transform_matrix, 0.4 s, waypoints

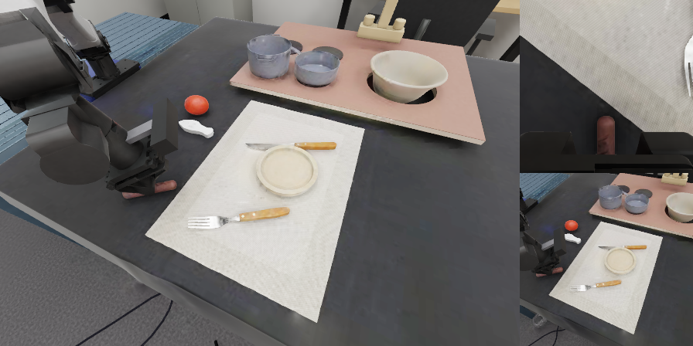R 400 -280 15, 25 22 -94, 60 -80 -2, 17. Camera 702 -397 373, -25 54 -81, 91 41 -2
matrix: 0.757 0.603 0.252 0.400 0.562 -0.798 0.218 -0.280 0.332 -0.024 -0.943 0.015; gripper: 0.017

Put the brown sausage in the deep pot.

matrix: 0.759 0.580 0.297 0.402 0.543 -0.815 0.203 -0.271 0.359 0.007 -0.933 0.065; gripper: 0.000
